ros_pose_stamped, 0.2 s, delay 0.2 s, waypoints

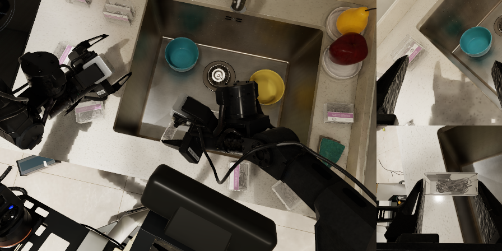R 295 97 320, -22 75 -62, 95 2 -30, 48. L 388 293 319, 88 -19 -43, -40 -78 -48, 87. Camera 241 33 903, 14 7 -99, 45 -89 0
right_pose: {position: {x: 0.2950, y: 0.0971, z: 0.3200}, orientation: {x: -0.673, y: -0.600, z: -0.188, w: 0.391}}
right_gripper: {position: 0.0484}
left_pose: {position: {x: 0.3882, y: 0.2928, z: 0.3190}, orientation: {x: -0.783, y: 0.317, z: -0.528, w: 0.091}}
left_gripper: {position: 0.0873}

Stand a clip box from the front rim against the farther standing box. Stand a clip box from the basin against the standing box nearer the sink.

right_pose: {position: {x: 0.3055, y: 0.1055, z: 0.3151}, orientation: {x: -0.687, y: -0.565, z: -0.171, w: 0.424}}
right_gripper: {position: 0.0366}
left_pose: {position: {x: 0.3565, y: 0.2602, z: 0.3247}, orientation: {x: -0.723, y: 0.446, z: -0.524, w: 0.061}}
left_gripper: {position: 0.0879}
